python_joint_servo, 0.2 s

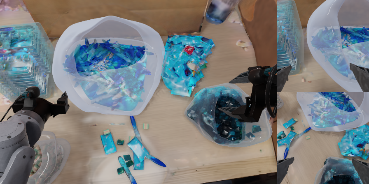R joints 13 17 -13 -122 47 35 51, 338 -283 301, 41 49 -76, 81 -58 6, 82. L joints 97 -55 -82 -125 -52 51 28, 459 199 203, 80 -12 -58, -15 -99 0, 83. Camera 97 -15 843, 46 -7 -88, -14 -99 0
right.servo_j([0.227, 0.300, -0.235, -2.122, 0.824, 0.615, 0.896])
right.gripper.move(0.082)
left.servo_j([1.692, -0.952, -1.425, -2.187, -0.908, 0.887, 0.485])
left.gripper.move(0.083)

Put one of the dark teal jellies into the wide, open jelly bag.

right.servo_j([0.192, 0.046, -0.249, -2.080, 0.796, 0.636, 0.894])
